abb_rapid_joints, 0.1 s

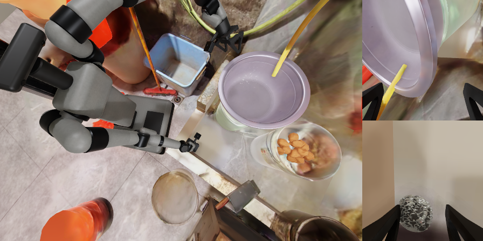R joints -8 -14 17 -43 -84 7 -57, 423 -104 23, -4 27 -96, 92 -37 -15, 50. L joints -80 57 -75 -59 -21 -41 -24, 564 339 551, 57 -27 -77, -53 60 -60, 88. Camera 465 -149 1063, -16 21 -97, 98 17 -12
T_ROB_R: MoveAbsJ [-7.7,-14.4,16.5,-43.2,-84.5,7.3,-57.1], vmax, fine, tool0;
T_ROB_R: g_MoveTo 50.4;
T_ROB_L: MoveAbsJ [-79.8,57.1,-74.7,-59.0,-20.7,-41.2,-23.6], vmax, fine, tool0;
T_ROB_L: g_MoveTo 88.5;

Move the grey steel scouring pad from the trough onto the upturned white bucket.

T_ROB_R: MoveAbsJ [-7.1,-14.4,16.4,-43.5,-85.1,7.8,-54.4], vmax, fine, tool0;
T_ROB_L: g_MoveTo 90.0;
